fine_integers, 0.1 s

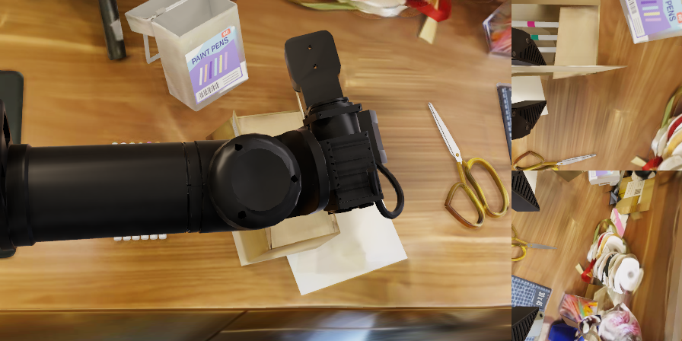R 374 -461 270, 76 27 -59, 35 -93 3, 108. L 431 -117 142, 28 -30 -91, 11 -93 34, 41. Camera 146 193 863, 34 -26 -90, -10 -96 25
37415,-46112,27023,-26402,-5083,-13495,10780,43123,-11652,14193,27752,2189,3714,4090

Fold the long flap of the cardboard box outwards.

37415,-46112,27023,-26402,-5083,-13495,10780,43683,-14601,13889,27795,2253,3698,4016
